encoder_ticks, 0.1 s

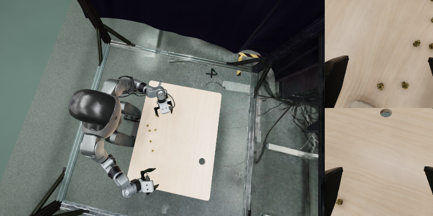R joints -23 -25 -32 -13 -17 53 75, 305 -261 221, 72 36 -60, 40 -91 -7, 82. L joints -25 33 -5 -23 17 55 -75, 270 109 177, 30 -60 -74, -88 -47 2, 82. Camera 290 -25 1043, -5 19 -98, 97 23 0
1786,1766,1680,1902,1851,2649,2899,82,1766,2426,1996,1791,2246,2679,1192,82

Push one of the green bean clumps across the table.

1786,1766,1680,1902,1851,2649,2899,82,1682,2452,1813,1820,2293,2674,1190,82
